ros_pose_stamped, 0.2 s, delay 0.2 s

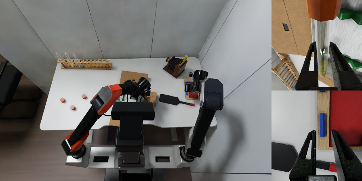R 398 -387 71, 43 -2 -90, -5 -100 0, 19. L 386 -2 61, 51 7 -86, -86 13 -50, 17. Camera -114 -35 986, 48 2 -88, 2 -100 -1
right_pose: {position: {x: 0.3975, y: -0.3870, z: 0.0707}, orientation: {x: 0.976, y: -0.024, z: 0.218, w: 0.003}}
right_gripper: {position: 0.0194}
left_pose: {position: {x: 0.3864, y: -0.0015, z: 0.0608}, orientation: {x: -0.642, y: 0.719, z: -0.151, w: 0.222}}
left_gripper: {position: 0.0170}

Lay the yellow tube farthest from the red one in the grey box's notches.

right_pose: {position: {x: 0.3977, y: -0.3869, z: 0.0709}, orientation: {x: 0.976, y: -0.024, z: 0.218, w: 0.003}}
right_gripper: {position: 0.0201}
left_pose: {position: {x: 0.3885, y: 0.0048, z: 0.0437}, orientation: {x: -0.645, y: 0.716, z: -0.140, w: 0.226}}
left_gripper: {position: 0.0002}
